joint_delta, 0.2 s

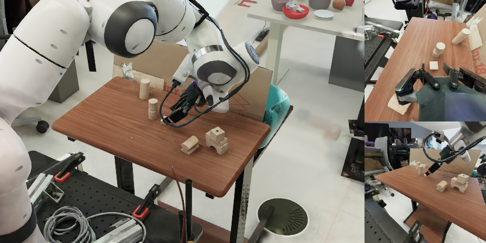R joints -19 46 7 -92 34 111 41, 606 2 35, -18 66 -73, 96 26 0, 64. Camera -361 -661 876, 68 43 -59, 54 -84 0

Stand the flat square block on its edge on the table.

R499507502513510487511501
